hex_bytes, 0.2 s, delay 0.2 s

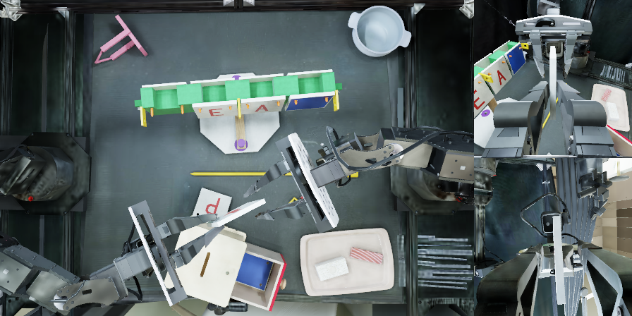R 23 551 -53, -81 44 -40, 43 -3 -90, 32. L -41 520 -80, 86 32 39, 42 -2 -91, 7. Camera 862, -1 100 4, 100 1 0

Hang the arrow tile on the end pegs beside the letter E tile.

7FE7FA8028008008007A9800800800800800800FFF
